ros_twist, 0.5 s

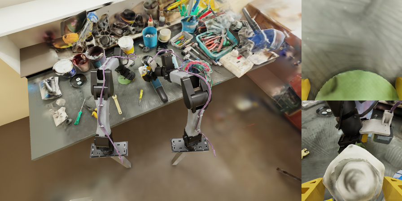R 434 4 147, 38 82 -42, 90 -43 -2, 60. L 531 135 13, 27 -23 -93, -64 -77 0, 93. Camera -197 -13 925, 48 -1 -88, -6 -100 -2

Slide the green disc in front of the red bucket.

right_twist: {linear: {x: 0.001, y: 0.000, z: 0.001}, angular: {x: 0.00, y: 0.00, z: 0.00}}
right_gripper: {position: 0.020}
left_twist: {linear: {x: -0.016, y: 0.047, z: 0.001}, angular: {x: -0.01, y: 0.00, z: -0.19}}
left_gripper: {position: 0.093}
